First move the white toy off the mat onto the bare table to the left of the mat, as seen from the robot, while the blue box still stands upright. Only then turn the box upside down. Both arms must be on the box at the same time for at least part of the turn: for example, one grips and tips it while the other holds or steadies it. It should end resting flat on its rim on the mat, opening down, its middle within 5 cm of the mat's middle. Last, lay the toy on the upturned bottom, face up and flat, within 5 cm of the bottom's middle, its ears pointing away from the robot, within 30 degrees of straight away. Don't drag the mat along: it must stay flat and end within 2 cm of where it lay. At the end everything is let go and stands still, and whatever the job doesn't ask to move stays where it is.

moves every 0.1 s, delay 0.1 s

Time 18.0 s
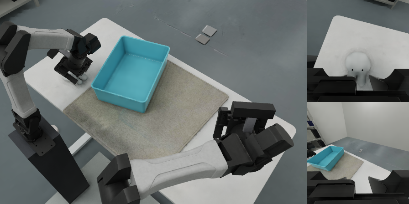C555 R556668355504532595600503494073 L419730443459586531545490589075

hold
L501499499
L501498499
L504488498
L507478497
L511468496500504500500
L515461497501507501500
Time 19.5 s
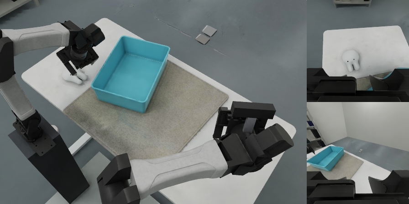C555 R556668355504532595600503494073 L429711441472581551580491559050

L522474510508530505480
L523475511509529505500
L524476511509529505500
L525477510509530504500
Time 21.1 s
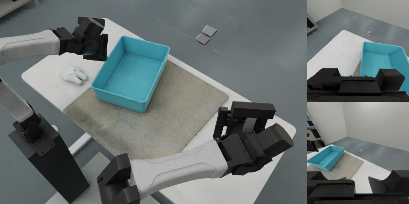C555 R556668355504532595600503494073 L448701446523567571597492476040

L508500501503509499500
L506498502503506499500
L504496503502504499500
L502497502502503500500
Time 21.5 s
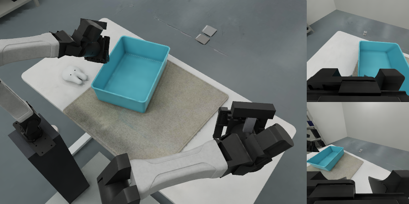C555 R556668355504532595600503494073 L450702446528566570595492470040

L501498502
hold
hold
hold
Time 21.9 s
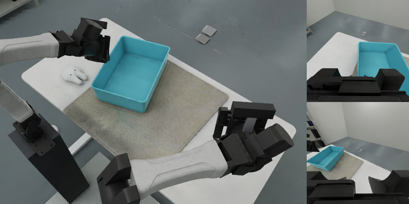C555 R556668355504532595600503494073 L450701447529565570595492468040

hold
hold
hold
L501506501
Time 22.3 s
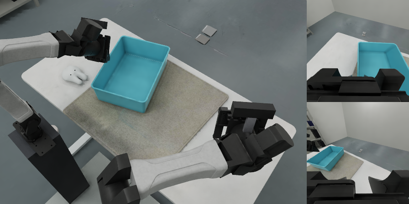C555 R556668355504532595600503494073 L450701447529565570594493468040

L502512503
L504523507499501500500
L507532511
L509535512
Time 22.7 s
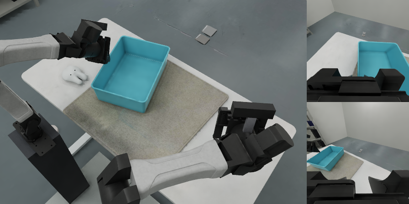C555 R556668355504532595600503494073 L450705448530564571594492468040

L510534511
L509523509
L509515509
L507509507
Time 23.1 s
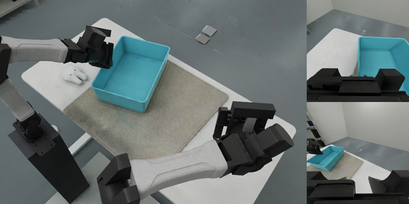C555 R556668355504532595600503494073 L452714451530565570594492467040

L505508504
L502508502
L501509500
L500510500499500502460
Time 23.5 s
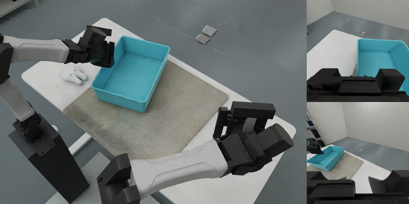C555 R556668355504532595600503494073 L453713452531564571594491467040

L500510500499500502460
L499509499499500502474
L499506499499500502495
L499506499
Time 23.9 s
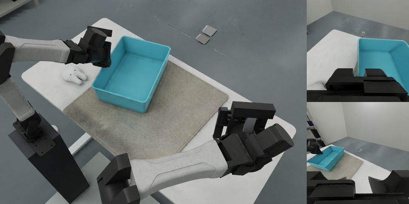C555 R556668355504532595600503494073 L453714452531564571594491467005

L499506499
L499505499
L500498497500500505496
L501491496501500508496
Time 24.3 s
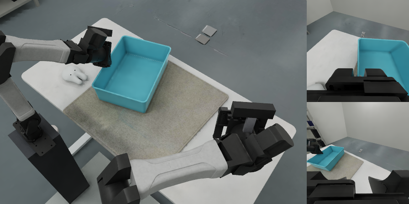C555 R556668355504532595600503494073 L454714452531563571594491467005

L502477496502499512496
L503464495504499516496
L501454495504500517496
L499451496505500516496
